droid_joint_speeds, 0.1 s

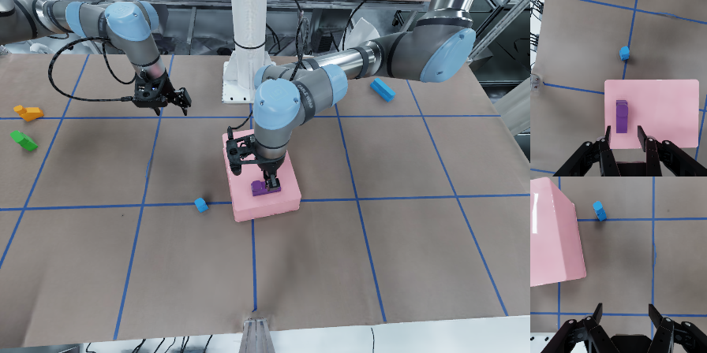R joints 32 -78 129 -100 111 67, 329 -274 172, 0 0 -100, -1 -100 0, 87. L joints -44 -153 -74 -80 -120 25, 593 34 202, 0 0 -100, -99 -17 0, 54. Camera 861 -12 789, -42 6 -91, 5 100 5

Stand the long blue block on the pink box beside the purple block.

[0.00, 0.00, 0.00, 0.00, 0.00, 0.00, 0.00, 0.00, 0.00, 0.00, 0.00, 0.00, 0.00, 0.38]
